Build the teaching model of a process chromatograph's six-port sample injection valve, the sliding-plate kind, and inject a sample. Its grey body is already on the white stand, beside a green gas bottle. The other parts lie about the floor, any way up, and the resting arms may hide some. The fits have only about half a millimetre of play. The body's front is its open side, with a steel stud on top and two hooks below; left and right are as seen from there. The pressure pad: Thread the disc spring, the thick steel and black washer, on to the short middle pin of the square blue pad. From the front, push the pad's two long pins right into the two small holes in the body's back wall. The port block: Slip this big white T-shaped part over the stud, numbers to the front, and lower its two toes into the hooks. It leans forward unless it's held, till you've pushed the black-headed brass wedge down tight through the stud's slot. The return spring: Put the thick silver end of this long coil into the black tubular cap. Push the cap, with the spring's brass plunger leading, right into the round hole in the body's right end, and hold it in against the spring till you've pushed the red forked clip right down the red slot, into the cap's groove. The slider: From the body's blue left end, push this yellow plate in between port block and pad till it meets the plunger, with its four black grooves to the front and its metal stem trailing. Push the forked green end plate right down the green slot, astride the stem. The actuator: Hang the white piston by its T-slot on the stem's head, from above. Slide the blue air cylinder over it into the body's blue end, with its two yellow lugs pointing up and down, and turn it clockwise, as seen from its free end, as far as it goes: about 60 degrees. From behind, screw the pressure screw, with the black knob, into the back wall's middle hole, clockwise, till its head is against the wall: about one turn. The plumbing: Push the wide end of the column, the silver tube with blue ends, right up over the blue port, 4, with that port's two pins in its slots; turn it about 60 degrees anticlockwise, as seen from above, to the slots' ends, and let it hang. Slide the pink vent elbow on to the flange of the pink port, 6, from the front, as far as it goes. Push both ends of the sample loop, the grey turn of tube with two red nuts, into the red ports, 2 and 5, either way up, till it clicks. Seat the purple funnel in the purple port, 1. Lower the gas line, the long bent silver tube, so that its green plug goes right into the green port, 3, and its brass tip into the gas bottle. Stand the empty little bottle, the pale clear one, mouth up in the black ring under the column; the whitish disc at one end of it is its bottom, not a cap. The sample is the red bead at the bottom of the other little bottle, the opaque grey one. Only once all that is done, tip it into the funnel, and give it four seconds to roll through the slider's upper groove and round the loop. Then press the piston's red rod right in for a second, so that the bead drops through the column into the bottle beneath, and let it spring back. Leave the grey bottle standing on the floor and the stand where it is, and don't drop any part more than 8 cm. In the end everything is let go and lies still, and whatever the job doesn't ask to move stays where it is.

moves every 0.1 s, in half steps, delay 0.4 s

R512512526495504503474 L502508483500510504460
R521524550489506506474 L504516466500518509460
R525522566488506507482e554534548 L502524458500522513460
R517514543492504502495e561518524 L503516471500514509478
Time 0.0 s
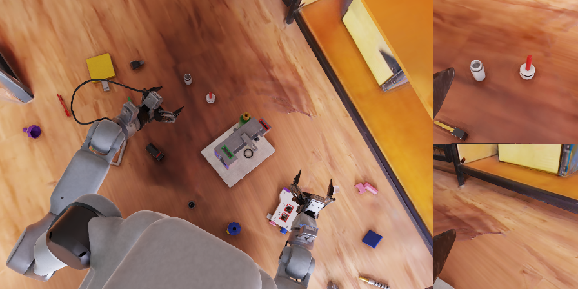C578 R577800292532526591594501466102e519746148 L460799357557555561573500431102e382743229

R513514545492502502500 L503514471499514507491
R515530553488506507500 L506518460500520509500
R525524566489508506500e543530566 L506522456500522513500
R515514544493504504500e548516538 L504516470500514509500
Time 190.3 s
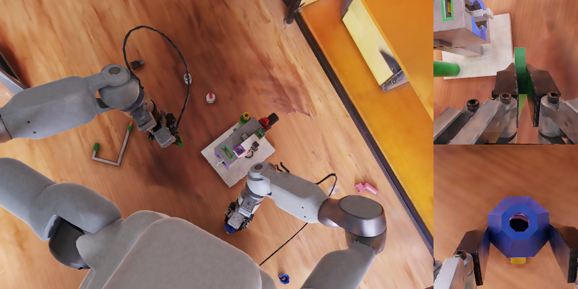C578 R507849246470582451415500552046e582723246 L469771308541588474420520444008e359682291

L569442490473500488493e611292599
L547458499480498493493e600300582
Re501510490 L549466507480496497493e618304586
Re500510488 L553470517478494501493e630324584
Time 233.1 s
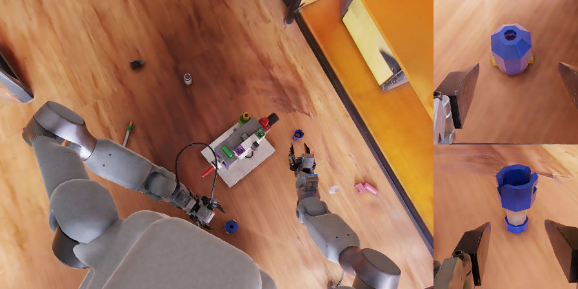C578 R573848325501550587600499500048e589735213 L499836252561570464444506417066e391722307

L511512503496496500500
L508510502496496502500
L506504503
L504500503
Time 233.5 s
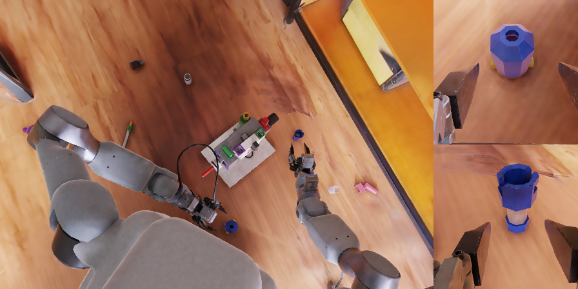C578 R573848325500550587600499500048e589736211 L500839251561570463447502415066e392725306

L502500504
L503500505
L503500505
L504500503
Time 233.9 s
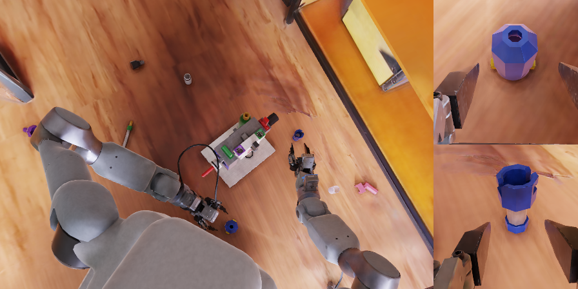C578 R573848325501550587600499500048e589736212 L501840251562569463449499414066e393726305

L504498503
L504498503
L505498504
L505498504
L505498504
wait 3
R502508517500500500493 L514514492
R502516529500502500493 L526526486
R502514533500502500495 L525528484
R502512524 L516524491501502502500
R505510518 L512520493
R502508517 L511518494
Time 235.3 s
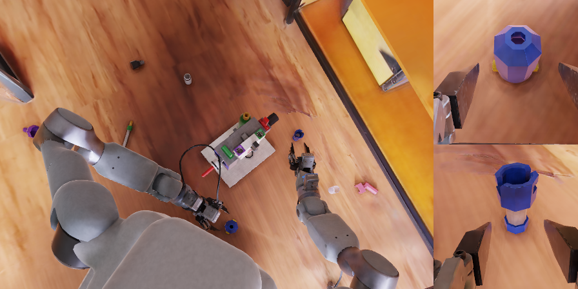C578 R574849327501550587600500500045e588737213 L504842250562569463448500414066e395728305

R500506516 L509516495
R501506515 L506514494
R500506513 L509512495
R500506513 L507512496
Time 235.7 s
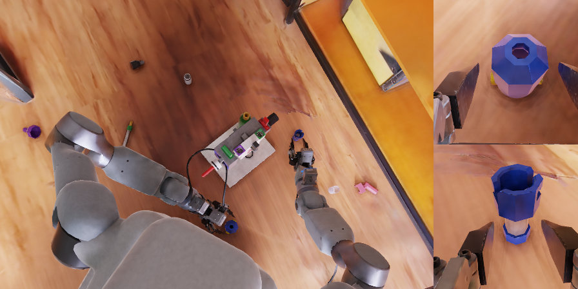C578 R574852331501550587600500499042e584739216 L508846248561570462447500415066e400732304

R500506513 L509512495
R500502509 L504508495
R500500504500502500460 L501504497500498500460
R499500503500502500460 L498502501500498500460
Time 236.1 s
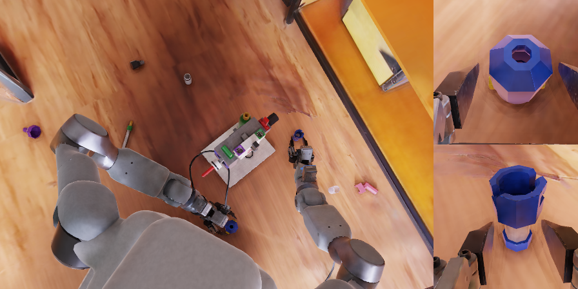C578 R574853334501550587600500499042e582740219 L510848247561570462447500415066e402734303

R499500503500502500471 L498502501500500500460
R496500502500500500480 L498500501500500500460
R496500502500500500480 L498502501500500500460
R496500502500500500480 L498500501500500500460
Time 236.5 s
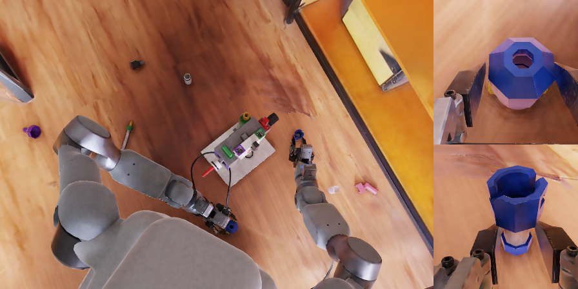C578 R574854335501550587600499499026e581741220 L511850246561570462448500415050e403735302

R496500502
R496500502
R496500502
R496500502
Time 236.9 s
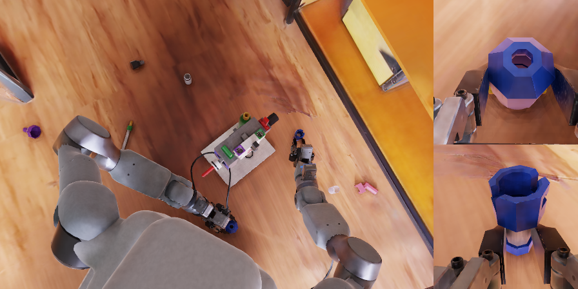C578 R574854335502550587600499498021e581741220 L511850246561570462448500415046e403735302

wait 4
L500490500
L500478500
L496440505503502494490
L488408511508502489490
L468414529515506482490
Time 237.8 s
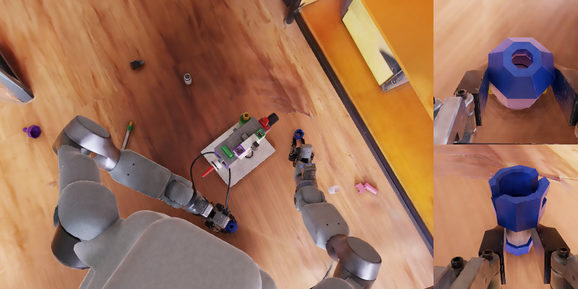C578 R574854335502550587600499498021e580741220 L510849246561570462448500415046e402735303

L453432535521510475490
L444454540522508477490e428446489
L447462531519508481490e437452484
L459466525516506484490
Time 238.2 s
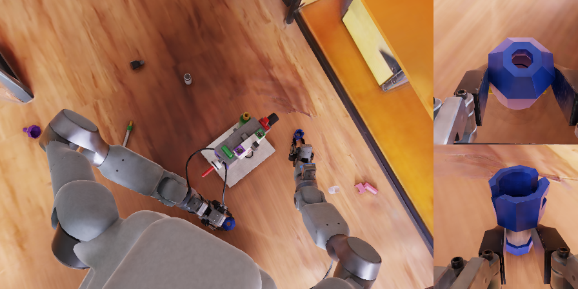C578 R574854335502550587600499498021e580741220 L507838250564569465447507416046e395728305

L459466529516504484490
L454464529517506481490
L455474527515504485490
L458472527518504483490
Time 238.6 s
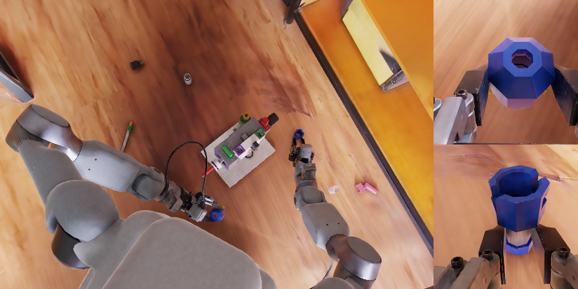C578 R574854335502550587600499498021e580741220 L497828258572563471444529422046e382716304

L455464531524506478490
L454470529526506477490
L462476523526506477490
L471480514525506475490
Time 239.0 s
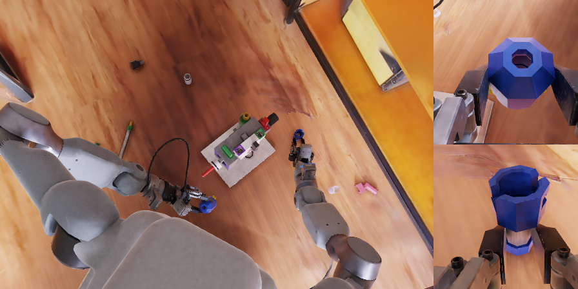C578 R574854335502550587600499498021e580741220 L488821265579557476446546429046e374708302

L473486510525504475490
L478492501524504478490e493516483
L481496494524504478490e498524483
L486494499525504475490
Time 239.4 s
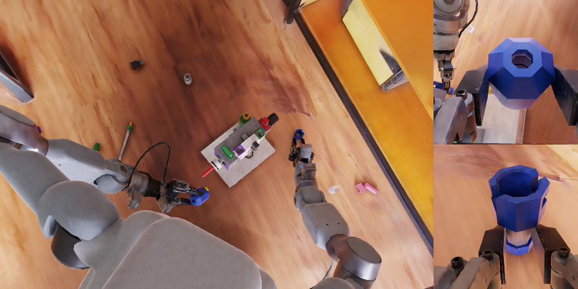C578 R574854335502550587600499498021e580741220 L481813271588545482454568444046e369703299

L486498499528504476490
L487496505528504476490
L489494504526504477490
L492488518529504478490
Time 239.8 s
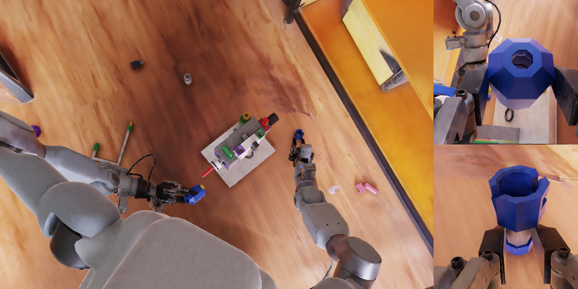C578 R574854335502550587600499498021e580741220 L478810272594531487467585460046e369705297

L497484524528504476490
L503478539528502476490
L507474542529502478490
L504484528518502488490
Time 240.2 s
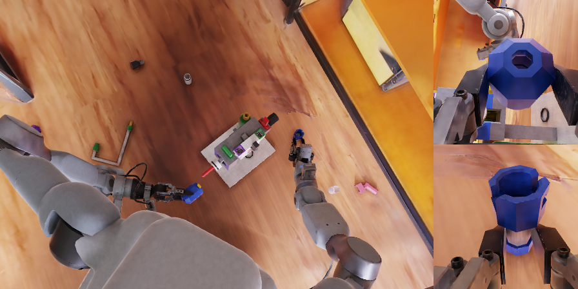C578 R574854335502550587600499498021e580741220 L476807273598515488483596480046e371711296

L503496510505502497490
Le495504491
Le495504491
hold
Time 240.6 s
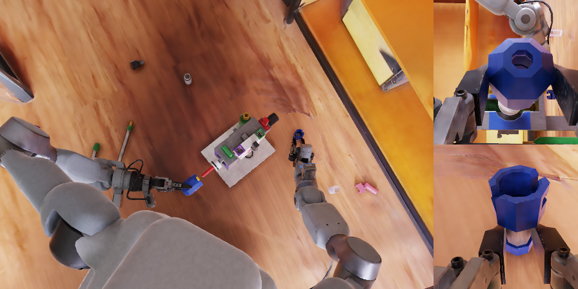C578 R574854335502550587600499498021e580741220 L476802280599502488498600499046e373715295

hold
hold
L512502505
L523502513
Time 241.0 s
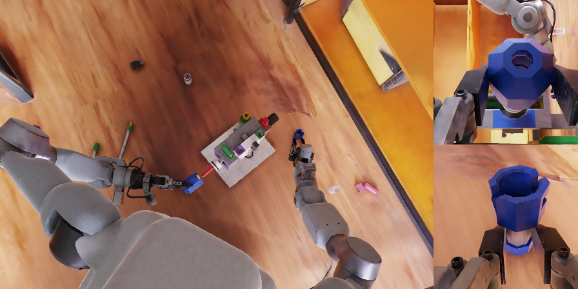C578 R574854335502550587600499498021e580741220 L476802281599501487499600500046e373715295

L532500521
L536498528
L534498529
L530498527
L522500520
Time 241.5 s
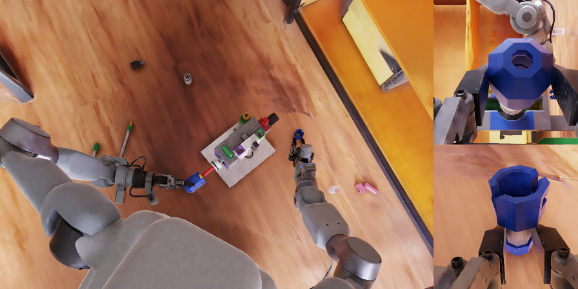C578 R574854335502550587600499498021e580741220 L479802282599502487498600500046e374716295

L520498516
L518498515
L513498511e499504494
L511500508e499504494
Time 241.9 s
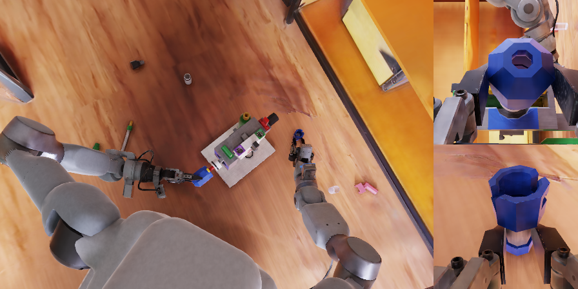C578 R574854335502550587600499498021e580741220 L484802286599501487499600500046e376717297

L508502507
L510500506
L511500508
L512498509
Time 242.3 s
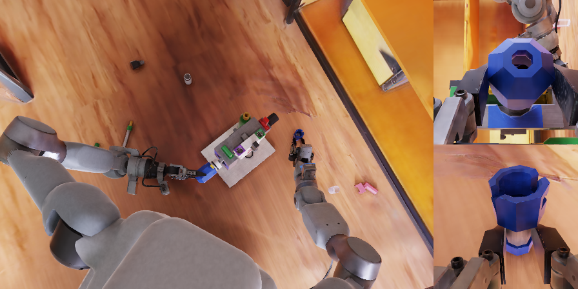C578 R574854335502550587600499498021e580741220 L487802289599501487499600500046e376718297

L512498509
L509500509
L507500505
L504500503
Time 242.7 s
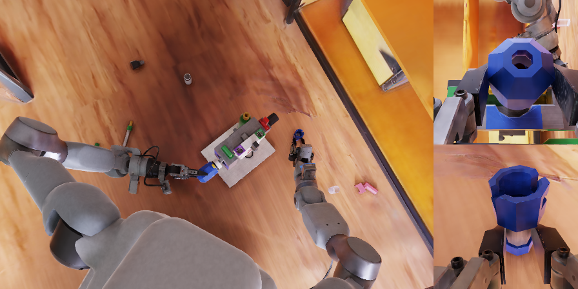C578 R574854335502550587600499498021e580741220 L488802289599501487499600500046e377719297

hold
hold
hold
hold
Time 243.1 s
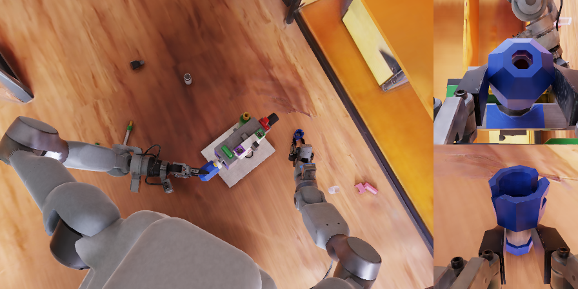C578 R574854335502550587600499498021e580741220 L490802290599501487499600500046e377719297

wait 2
L506500506
L510500510
L514500513
L514500513
L509500509
L507500508
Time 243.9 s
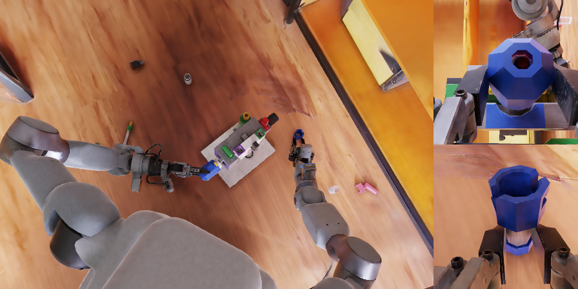C578 R574854335502550587600499498021e580741220 L491802291599501487499600500046e378719297

L509500509
L508500507
L506500506
L503500505
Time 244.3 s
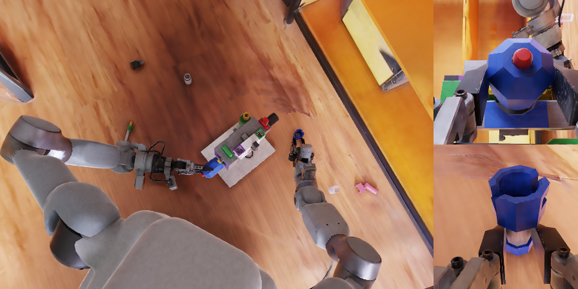C578 R574854335502550587600499498021e580741220 L493802293599501487499600500046e379720298

L505500504
L505500504
L505500504
L506500506
